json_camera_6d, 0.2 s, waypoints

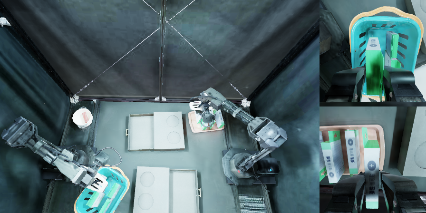R 235 35 1105, -5 48 88, -99 6 -9, 17. L -287 339 829, -3 44 90, 88 44 -19, 16. Camera 1138, 1 -45 -90
{"right": {"position": [0.235, 0.035, 1.105], "rotation": [0.100, 0.876, -0.471, -0.994, 0.063, -0.094], "gripper": 0.017}, "left": {"position": [-0.287, 0.339, 0.829], "rotation": [0.482, -0.780, 0.399, 0.876, 0.442, -0.193], "gripper": 0.016}}

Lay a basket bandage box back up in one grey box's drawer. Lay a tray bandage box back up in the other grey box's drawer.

{"right": {"position": [0.232, 0.028, 1.098], "rotation": [0.101, 0.886, -0.453, -0.992, 0.054, -0.115], "gripper": 0.011}, "left": {"position": [-0.287, 0.339, 0.827], "rotation": [0.484, -0.780, 0.396, 0.875, 0.441, -0.200], "gripper": 0.011}}
